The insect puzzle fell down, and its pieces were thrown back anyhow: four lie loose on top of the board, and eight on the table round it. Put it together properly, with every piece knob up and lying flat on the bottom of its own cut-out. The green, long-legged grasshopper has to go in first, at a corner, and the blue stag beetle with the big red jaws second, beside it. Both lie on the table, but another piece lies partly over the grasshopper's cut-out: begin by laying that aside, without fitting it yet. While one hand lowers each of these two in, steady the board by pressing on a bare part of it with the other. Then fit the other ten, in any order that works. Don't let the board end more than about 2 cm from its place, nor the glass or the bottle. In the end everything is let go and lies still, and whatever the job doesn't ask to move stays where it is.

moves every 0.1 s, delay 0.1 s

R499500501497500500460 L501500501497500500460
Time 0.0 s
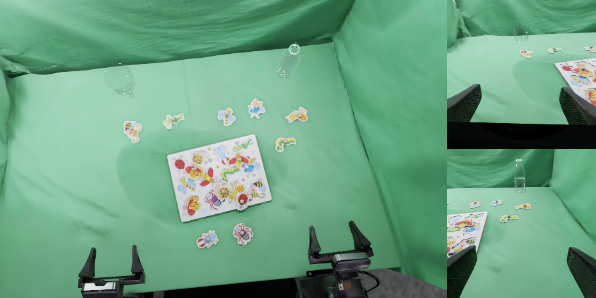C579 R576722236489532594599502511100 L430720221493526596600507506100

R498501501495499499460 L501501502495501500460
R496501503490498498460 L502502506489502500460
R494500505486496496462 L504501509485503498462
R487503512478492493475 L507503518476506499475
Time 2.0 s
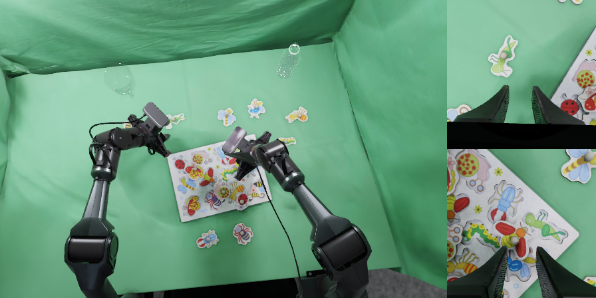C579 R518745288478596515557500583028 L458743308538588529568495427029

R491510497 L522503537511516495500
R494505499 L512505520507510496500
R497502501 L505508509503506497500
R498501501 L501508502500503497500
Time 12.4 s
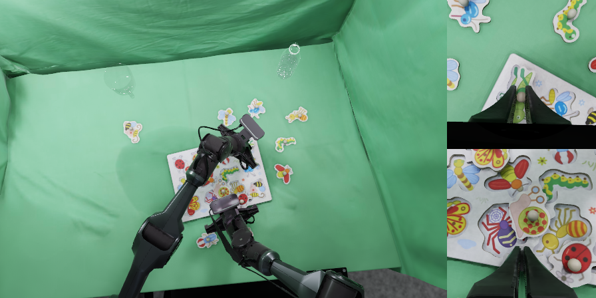C579 R504756250479586547592502538000 L520749297534592520563494422012

R504508497 L499501504
R504508497 L499501504
R504508498 L499501504
R504508498 L499501504
R504508498 L499501504
R504508498 L499501504
R504508498 L499501504
R504508497 L499500504
R504507497 L498501503
R504507498 L498501502
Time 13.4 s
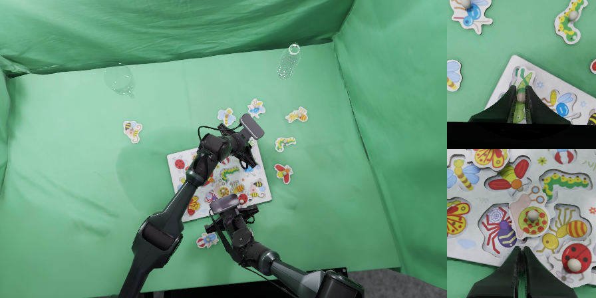C579 R504756250479586547592502539000 L520750297534592521563494423012

R504508498 L499500502
R504508497 L499498502
R504507497 L499498502
R504507497 L499498502
R504508498 L499498502
R504508498 L499498502
R504507497 L499498502
R504507497 L499498502
R504508497 L497501503
R504508498 L496504503502501499490
R504507498 L496506503
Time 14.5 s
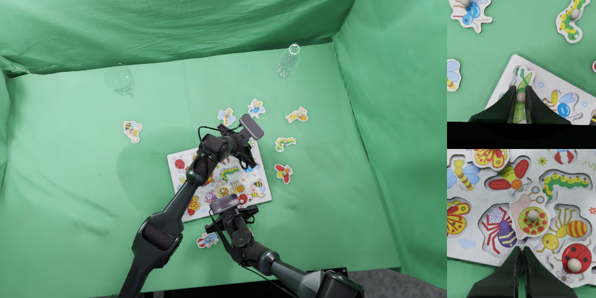C579 R504756250479586547592502539000 L519751297533592521563495422012

R504507498 L497505503
R504507497 L500500502
R504507497 L501500500
R504508497 L501500500
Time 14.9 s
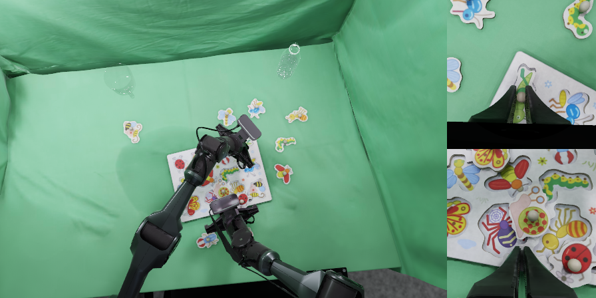C579 R504756250479586547592502539000 L518753298534591522562496422012

R504508497 L501501500
R504507497 L501502500502500498490
R504507498 L501502500504500496490
R504508498 L501503500506500495490
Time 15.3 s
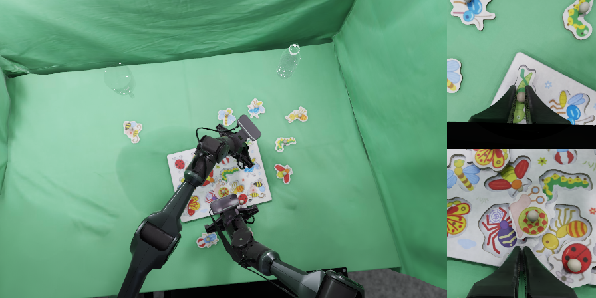C579 R504756250479586547592502539000 L519753298536590524562496422012

R504507498 L501503500507500494490
R504507497 L501503500507499494490
R504508497 L501503500507499494490
R504507497 L500502500507500494490
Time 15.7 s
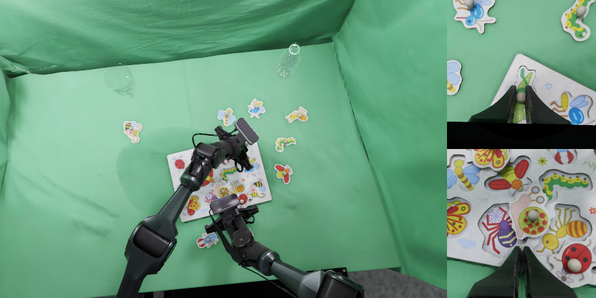C579 R504756250479586547592502539000 L519754298541586531562499422012

R504507498 L500502500507500494490
R504508498 L500501500505500496490
R504508497 L500500500502499498490
R504507497
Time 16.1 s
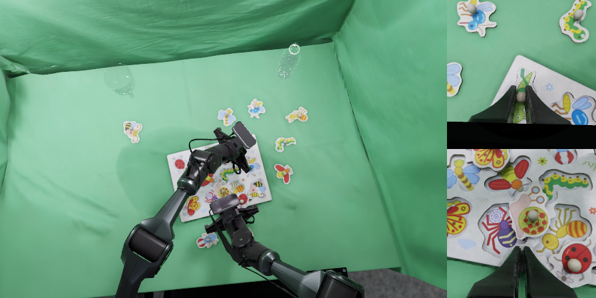C579 R504756250479586547592502539000 L519755298545581536561501421012

R504507497
R504508497
R504507498
R504507498
R504507497
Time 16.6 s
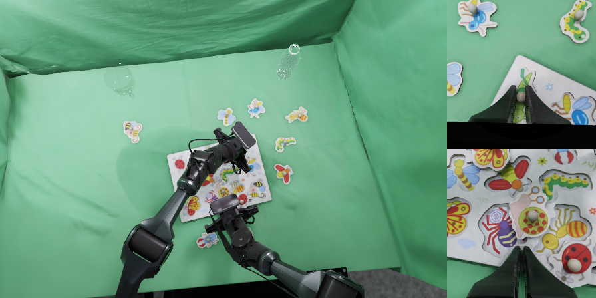C579 R504756250479586547592502539000 L519755298545581536562501421012

R504507497
R504508498
R504508498
R504507497
R504507497
R504507497 L500500500500500500518
R504507497 L501500500500500500518
R504507498 L501500500500501500513
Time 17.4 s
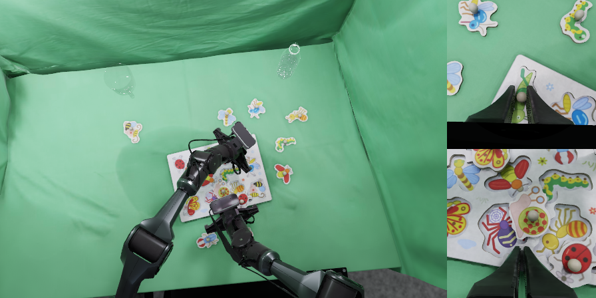C579 R504756250479586547592502539000 L519755298545581537562501422021

R504508498
R503500499 L500494500
R501493499 L501489500
R501490499 L496477498499498499500
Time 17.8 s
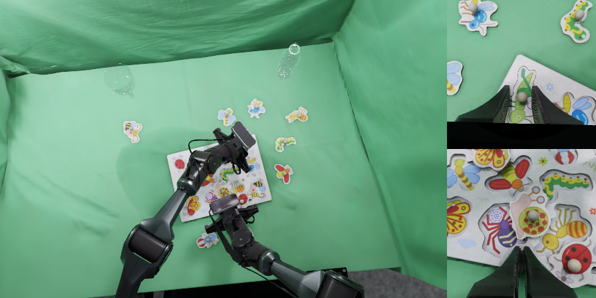C579 R504756250479586546592501540000 L519755298545582536562500422028

R501488500 L492466496498495498500
R500478501501503502500 L475468488488483497473
R497468501503503504500 L459479480478474497473
R486466484501515504528 L447493475471465498487
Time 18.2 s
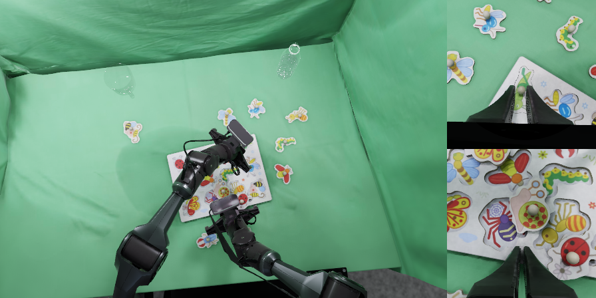C579 R505753248480587544592502538000 L513745295543583535574490433000

R475470467498526503528 L443500473469461499500
R470478455494536502518 L443502473471458501500
R472487451492541500500 L443501472473457502500
R481497461493535498500 L443500473475455504500
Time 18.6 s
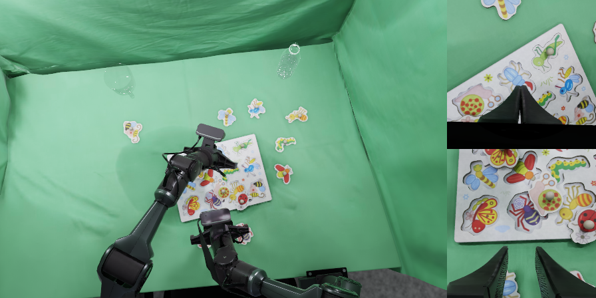C579 R495747235492589545600504508027 L495744286530593523595474480000

R488503469494528497500 L443500473477454506500
R494506480496517497500 L444500473480453507500
R497506487498509498500 L443500473482453509500
R498503492500504499500 L450508476485458510500
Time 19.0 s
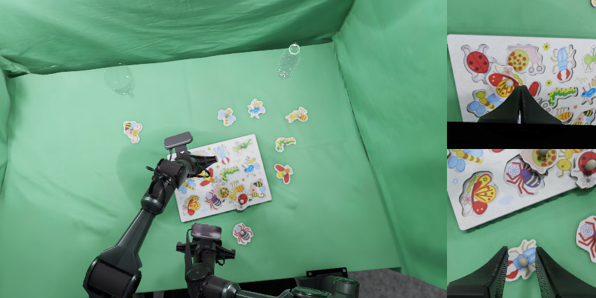C579 R492751227506591541599500485027 L478744277515598512591482536000

R497501494 L456516479486463512500
R497497497 L469521487489477510500
R497494500 L478523493491487508500
R497492501 L484521497494495505500
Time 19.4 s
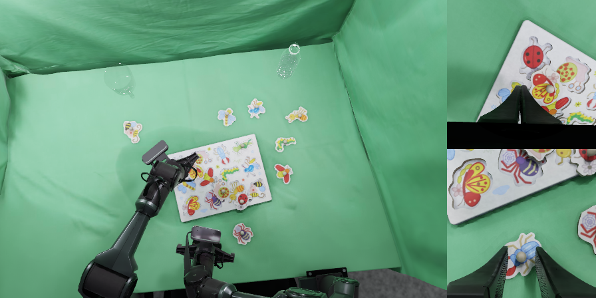C579 R492753225507591541599499484027 L468748273504600504576494564000

R497492501 L485517499496498503500
R498492501 L489514500497500502500
R498492501 L493514502
R498492501 L496514501
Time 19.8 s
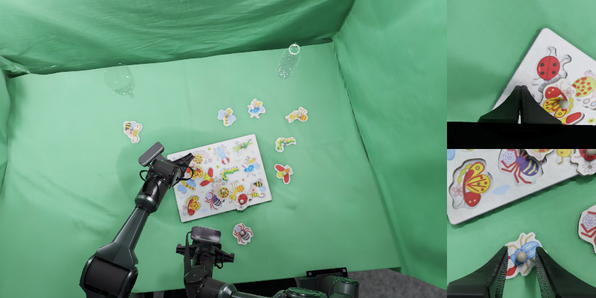C579 R492753225507591541599499484027 L465752272501600500574499567000

R498492501 L497513500
R498492501 L497512500
R498492501 L497510500
R498493501 L496510499
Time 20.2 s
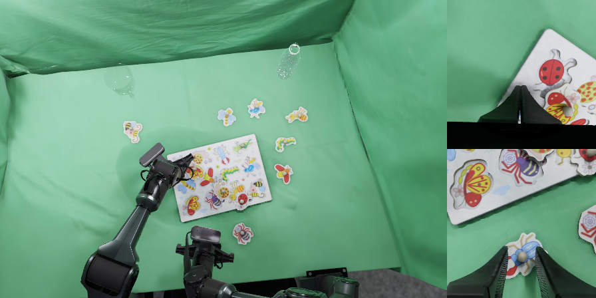C579 R491753225507591541599499484027 L465755272501600500574499567000

R499495501 L496510498
R499496500 L496509499
R499496500 L496508499
R499496500 L496508499
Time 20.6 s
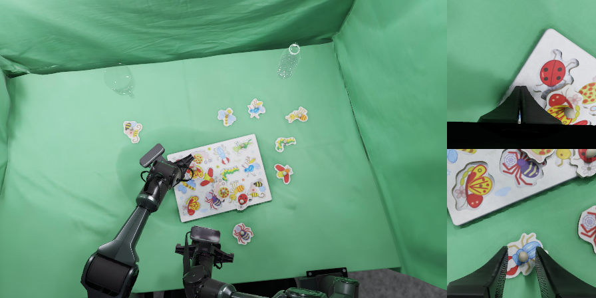C579 R491752225507591541599499483027 L465756272502600500574498567000

R499496500 L496508499
R499496501 L496508499
R499496501 L496508499
R500497500 L496508499
R500497500 L496508499
R500497500 L496508499
R500498500 L497508499
R500498500 L497508499
R500498500 L497508499
R500498500 L497507499
R500498501 L496507499
R500498501 L496508499
L497508499
L497508499
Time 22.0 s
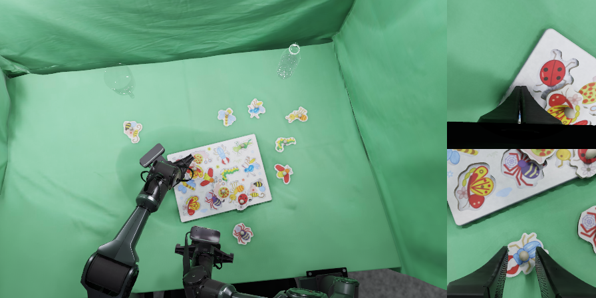C579 R491752225507591541599500483027 L465756272502600501574498567000

R501503500 L497508499
R501508500 L497508499
R501511500 L497508499
R501514500 L497508499
R501516500 L497507499
R502515499 L497508499
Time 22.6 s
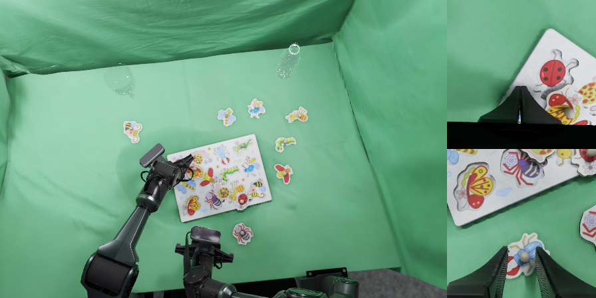C579 R491753225506591541598501483027 L465756272502600501574498567000

R502514499 L496508499
R503513499 L496508499
R503511499500500499473 L497508499
R502510499500500499473 L497508499
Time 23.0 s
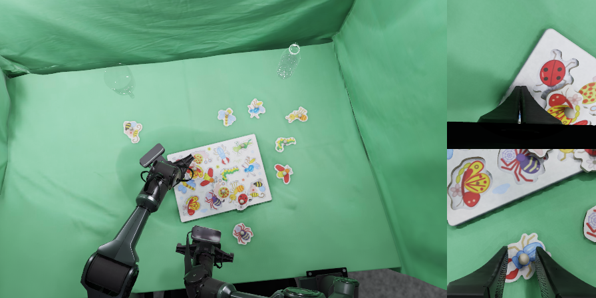C579 R491756225506591541598501482013 L465756272502600501574498567000

R501507499500499499487 L497507499
R501505499499499499489 L496507499
R501501499499499499489 L496508499
R501497499499499499489 L497508499
R501489500 L497508499
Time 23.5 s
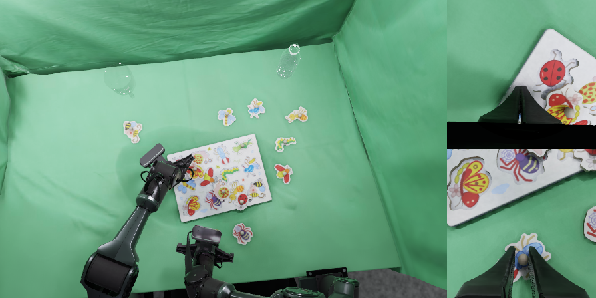C579 R491755225507591542598501482011 L465756272502600501574498567000

R501482501 L497507499
R502473512499491500490 L496508499
R504468522499484500490 L496508499
R508477538498474500490 L497507499
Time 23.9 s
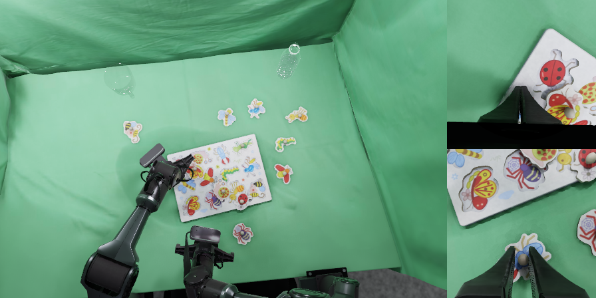C579 R491749227504591542599501488011 L465756272502600501574498567000

R510490548498467500490 L497507499
R510500549497465500490 L497508499
R507503545497466500490 L496508499
R505502539498469501490 L496507499
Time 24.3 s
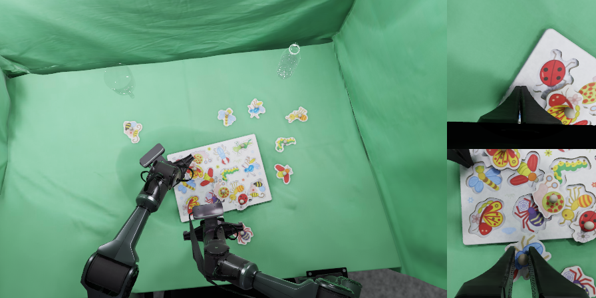C579 R495744242492592538598500520011 L465756272502600501574498567000

R504502536498471501490 L497508499
R503501534498473501490 L497508499
R503501533498475501490 L496507499
R501500533499475502490 L497507499
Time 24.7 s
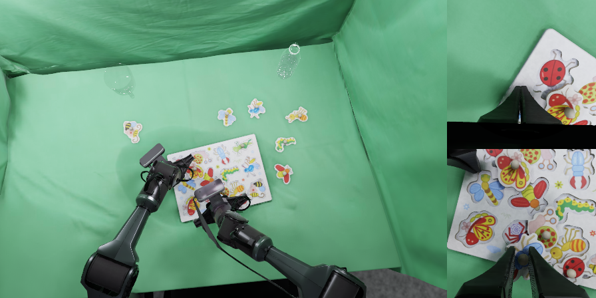C579 R498744254481594530587501550011 L465756272502600501574498567000

R501502534499476502490 L497508499
R502502536499475502490 L497508499
R503502537499474501490 L497507499
R506503541499471500490 L497508499
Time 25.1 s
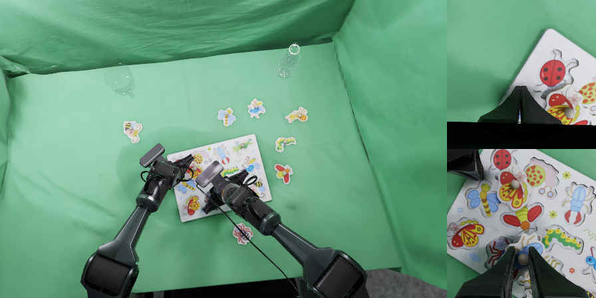C579 R499744266473594521570504572011 L465756272502600501574498567000

R507503544498468500490 L496508499
R509503549498464500490 L497508499
R510503552498461499490 L497507499
R509506543499467499490 L497508499
